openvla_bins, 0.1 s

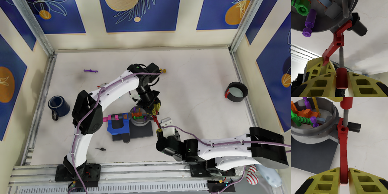R 74 154 942, -33 -38 86, 92 -32 21, 8. L 47 68 932, 40 71 57, 62 -67 40, 12. Camera 977, -1 -51 -86

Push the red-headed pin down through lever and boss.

128 128 128 128 128 128 0 128 128 128 128 128 128 0
